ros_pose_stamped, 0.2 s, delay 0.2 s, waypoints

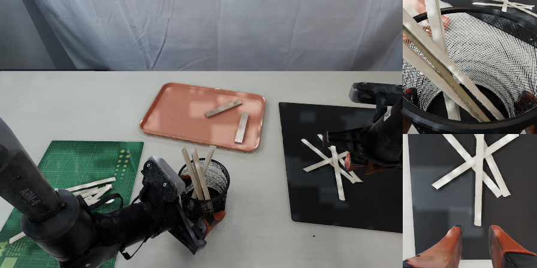R 283 -284 103, 26 -3 -96, -18 -98 -2, 20. L 256 -7 36, 56 -72 -42, -79 -61 0, 86. Camera -12 -14 483, 70 1 -72, 0 -100 -1
right_pose: {position: {x: 0.2834, y: -0.2843, z: 0.1028}, orientation: {x: 0.987, y: -0.088, z: 0.133, w: 0.002}}
right_gripper: {position: 0.0205}
left_pose: {position: {x: 0.2556, y: -0.0071, z: 0.0360}, orientation: {x: 0.756, y: -0.371, z: 0.485, w: 0.236}}
left_gripper: {position: 0.0859}

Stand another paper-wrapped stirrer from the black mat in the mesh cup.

right_pose: {position: {x: 0.2827, y: -0.2865, z: 0.0794}, orientation: {x: 0.992, y: -0.092, z: 0.083, w: 0.008}}
right_gripper: {position: 0.0220}
left_pose: {position: {x: 0.2557, y: -0.0071, z: 0.0361}, orientation: {x: 0.756, y: -0.373, z: 0.483, w: 0.236}}
left_gripper: {position: 0.0785}
